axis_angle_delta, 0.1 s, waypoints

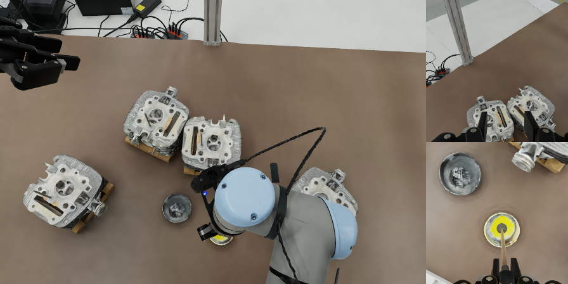R 288 -74 180, 0 0 -100, 48 -88 0, 15. L 480 194 520, 53 -47 -71, -68 -74 -1, 44. Camera 210 -29 846, 40 -1 -92, 4 -100 3

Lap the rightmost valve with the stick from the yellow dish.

right position: 0.0 0.0 1.0; rotation: -0.02 -0.13 0.99 0.3; gripper: 0.0
left position: 0.0 0.0 -0.1; rotation: 0.24 -0.53 -0.81 0.3
